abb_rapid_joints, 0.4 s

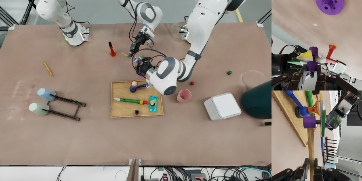R joints 68 38 17 -94 -58 81 51, 285 -32 160, 69 -58 -44, 39 -21 90, 11. L joints -30 37 -6 -91 -49 90 -74, 349 31 193, -78 -44 -45, 62 -67 -42, 22. Camera 829 28 933, -34 -2 -94, 0 100 -2
T_ROB_R: MoveAbsJ [68.1,38.2,16.6,-93.9,-57.9,81.2,50.9], vmax, fine, tool0;
T_ROB_R: g_MoveTo 11.1;
T_ROB_L: MoveAbsJ [-30.3,37.1,-5.8,-90.7,-49.1,90.0,-74.0], vmax, fine, tool0;
T_ROB_L: g_MoveTo 21.8;

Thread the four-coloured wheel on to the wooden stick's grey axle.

T_ROB_R: g_MoveTo 0.3;
T_ROB_L: MoveAbsJ [-30.4,37.6,-5.8,-91.5,-49.2,90.7,-73.2], vmax, fine, tool0;
T_ROB_L: g_MoveTo 0.1;
